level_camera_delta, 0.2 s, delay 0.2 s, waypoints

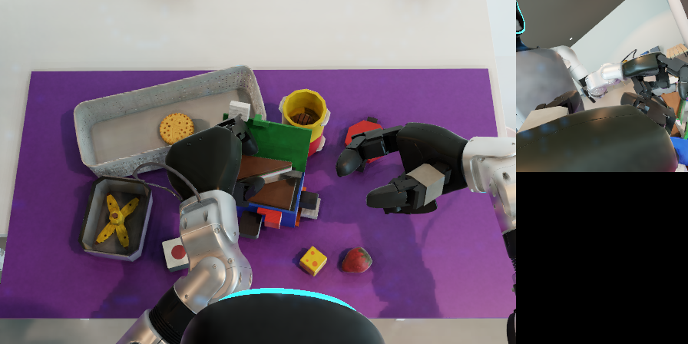R 98 676 256, -89 -24 -38, -45 48 75, 50, tips -32 53 137, -33 112 128, -56 41 57. L -18 759 312, 47 84 26, -16 -21 96, 27, tips 2 66 131, 5 100 134, 44 42 57. Camera 855, -1 93 37, 100 1 0

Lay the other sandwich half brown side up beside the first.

R500500500501500499506t500501500i500499500 L500503501500500500510i500500500
